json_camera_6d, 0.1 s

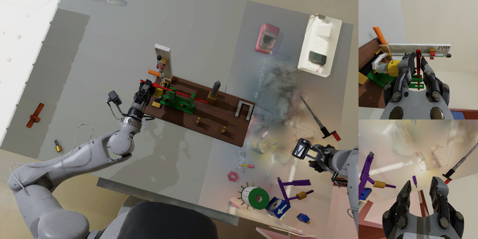R 519 141 926, 0 4 100, 48 -88 3, 48. L -116 -134 907, 34 -91 23, 1 -24 -97, 10. Camera 1031, 0 -21 -98
{"right": {"position": [0.519, 0.141, 0.926], "rotation": [-0.879, -0.476, 0.022, 0.476, -0.879, 0.030], "gripper": 0.048}, "left": {"position": [-0.116, -0.134, 0.907], "rotation": [-0.940, -0.332, 0.076, 0.007, -0.240, -0.971], "gripper": 0.010}}

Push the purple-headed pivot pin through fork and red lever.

{"right": {"position": [0.555, 0.168, 0.919], "rotation": [-0.915, -0.396, 0.080, 0.403, -0.906, 0.128], "gripper": 0.050}, "left": {"position": [-0.116, -0.134, 0.907], "rotation": [-0.940, -0.332, 0.076, 0.007, -0.240, -0.971], "gripper": 0.000}}
